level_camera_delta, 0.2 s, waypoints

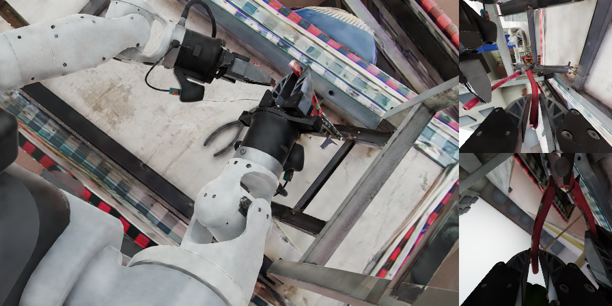R 109 861 347, 44 10 89, -70 66 27, 13. L 64 954 373, 93 28 -26, -20 94 27, 13. Camera 1721, 0 97 25, 100 0 0

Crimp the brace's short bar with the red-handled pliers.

R502506502499499501487 L503507501501500502487
